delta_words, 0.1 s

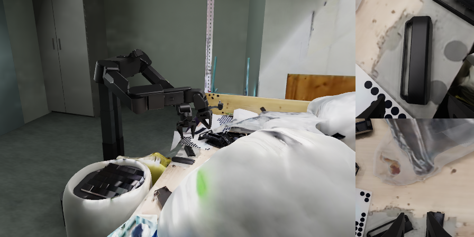R 161 600 1530, 33 94 -8, -25 1 -97, 20. L 57 723 1676, 12 84 -52, -97 -1 -25, 59. Camera 795, 0 34 94, 100 0 0

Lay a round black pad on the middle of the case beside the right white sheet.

R left 2 down 4 tipleft 1 close 1 L right 5 up 22 away 37 tipnear 3 ccw 4 tipright 1 open 1
